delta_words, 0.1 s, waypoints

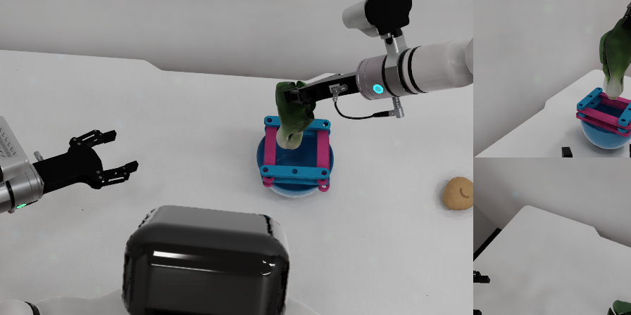R 86 741 503, -65 70 30, 70 40 59, 4. L -188 822 447, 75 39 54, 58 0 -81, 61. Camera 1055, 0 88 47, 100 0 0

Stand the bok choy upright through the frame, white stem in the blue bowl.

R right 11 cw 1 tipright 1 close 4 L down 1 tipaway 0 open 1
